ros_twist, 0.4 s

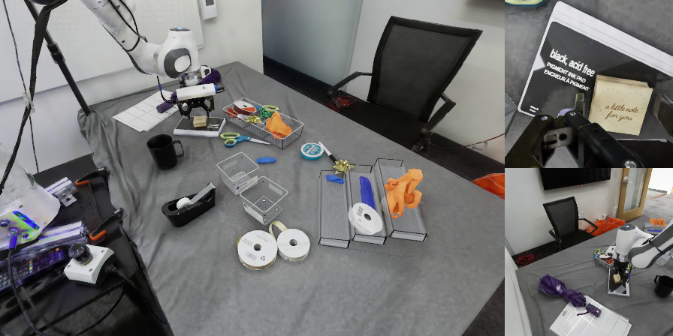R 593 188 39, 0 -1 -100, -93 36 0, 71. Camera 266 -730 624, 39 63 -68, 82 -57 -5

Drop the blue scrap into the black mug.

twist: {linear: {x: 0.007, y: -0.038, z: 0.087}, angular: {x: -0.07, y: -0.01, z: 0.16}}
gripper: {position: 0.070}
